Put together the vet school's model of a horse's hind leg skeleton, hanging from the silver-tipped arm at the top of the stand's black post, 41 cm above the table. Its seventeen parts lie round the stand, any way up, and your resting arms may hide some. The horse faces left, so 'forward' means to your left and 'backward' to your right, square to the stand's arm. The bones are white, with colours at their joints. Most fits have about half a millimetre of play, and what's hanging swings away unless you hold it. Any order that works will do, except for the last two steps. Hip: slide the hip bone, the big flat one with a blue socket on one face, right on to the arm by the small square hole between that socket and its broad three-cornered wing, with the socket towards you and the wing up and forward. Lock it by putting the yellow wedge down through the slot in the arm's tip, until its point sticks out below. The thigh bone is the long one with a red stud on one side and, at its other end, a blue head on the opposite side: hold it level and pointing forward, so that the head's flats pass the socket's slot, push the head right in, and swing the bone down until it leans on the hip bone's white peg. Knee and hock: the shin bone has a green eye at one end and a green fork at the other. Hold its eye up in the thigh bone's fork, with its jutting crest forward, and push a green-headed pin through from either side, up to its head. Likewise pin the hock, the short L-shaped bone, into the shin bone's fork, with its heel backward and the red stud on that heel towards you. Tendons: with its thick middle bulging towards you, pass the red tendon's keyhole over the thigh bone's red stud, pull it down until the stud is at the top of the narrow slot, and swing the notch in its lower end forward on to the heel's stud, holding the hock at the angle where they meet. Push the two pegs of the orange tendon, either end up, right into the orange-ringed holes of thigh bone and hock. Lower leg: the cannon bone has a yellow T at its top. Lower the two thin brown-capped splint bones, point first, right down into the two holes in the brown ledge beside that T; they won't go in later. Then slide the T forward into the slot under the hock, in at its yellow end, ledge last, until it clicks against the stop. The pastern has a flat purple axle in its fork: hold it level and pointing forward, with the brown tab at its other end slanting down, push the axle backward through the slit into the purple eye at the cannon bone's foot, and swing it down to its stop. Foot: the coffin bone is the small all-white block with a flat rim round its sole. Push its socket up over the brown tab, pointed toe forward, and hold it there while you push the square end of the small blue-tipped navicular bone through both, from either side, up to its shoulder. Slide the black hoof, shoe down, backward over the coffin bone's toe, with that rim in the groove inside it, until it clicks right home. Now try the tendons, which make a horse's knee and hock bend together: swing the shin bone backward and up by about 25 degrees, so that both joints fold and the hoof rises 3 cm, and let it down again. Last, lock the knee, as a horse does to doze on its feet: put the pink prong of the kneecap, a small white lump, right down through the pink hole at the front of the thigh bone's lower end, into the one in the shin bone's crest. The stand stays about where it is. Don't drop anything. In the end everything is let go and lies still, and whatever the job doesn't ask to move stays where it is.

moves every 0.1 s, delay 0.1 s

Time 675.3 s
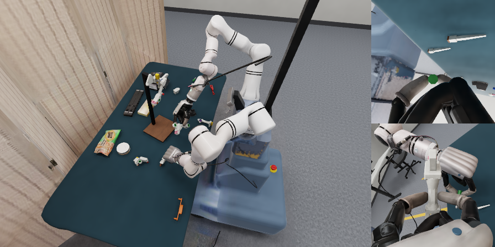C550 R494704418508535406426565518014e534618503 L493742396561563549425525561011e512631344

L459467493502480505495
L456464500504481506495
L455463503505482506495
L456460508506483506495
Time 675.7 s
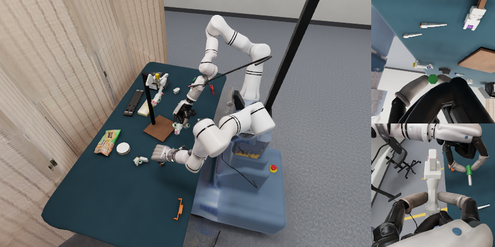C550 R494704418508535406426565518014e534618503 L475727393537565566408516536011e515621343

L457459510506483506495
L459457514507484506495
L461456516508485506495
L464454518510485505495
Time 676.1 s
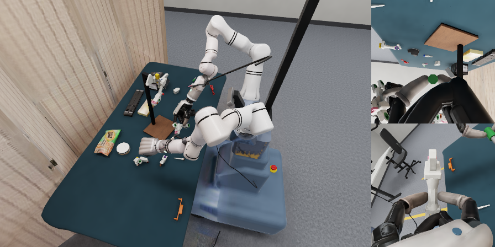C550 R494704418508535406426565518014e534618503 L458711397515560578401507514011e516613348

L467452520510486505495
L471451524511487504495
L475450527512487503495
L481450529512489502495
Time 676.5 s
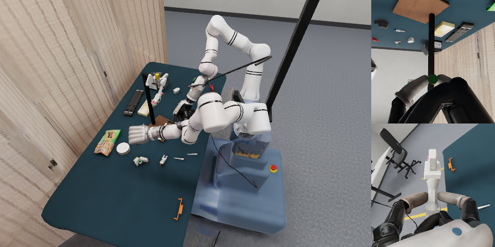C550 R494704418508535406426565518014e534618503 L445693405495548587400501493011e518605355

L485450532513490501495
L492450535514491500495
L497450537514491499495
L505451539514493498495
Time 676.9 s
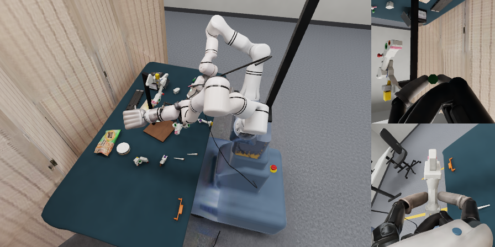C550 R494704418508535406426565518014e534618503 L440673417481532593402503479011e522597362

L511453541514495497495
L520457540513497495495
L527461540513498494495
L535467539512499492495
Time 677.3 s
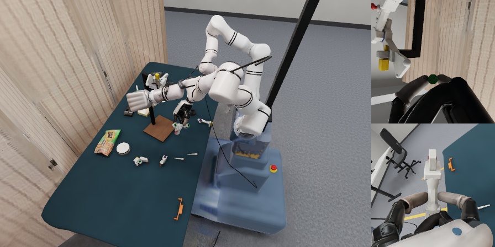C550 R494704418508535406426565518014e534618503 L446657432475517595405513473011e529589367

L541472537511499491495
L548483531509499488495
L553494526506500486495
L550510516504498484495
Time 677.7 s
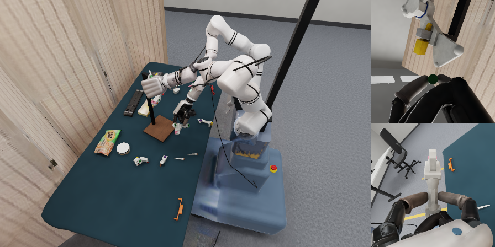C550 R494704418508535406426565518014e534618503 L463648445476508597408531474011e537585368

L547522509502496482495
L537533500499494481495
L528537496498493482495
L517539491498491483495
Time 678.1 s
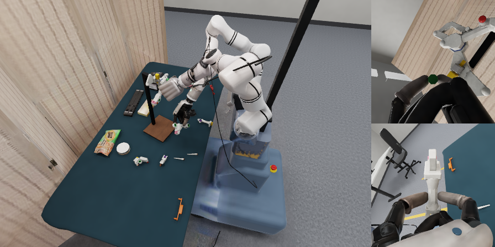C550 R494704418508535406426565518014e534618503 L480658448472512595421553470011e538584369

L512540490499489483495
L507539489499488484495
L504539488499488484495
L501538487500487485495
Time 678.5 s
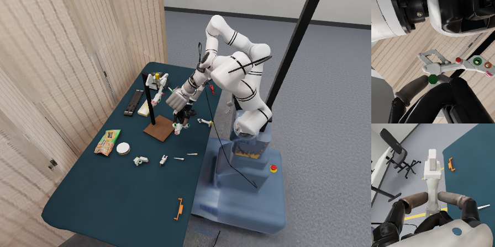C550 R494704418508535406426565518014e534618503 L484673444462521590441569459011e533586374

L499538487501486485495
L498530490501489488495
L497522492501491491495
L498514495501494495495
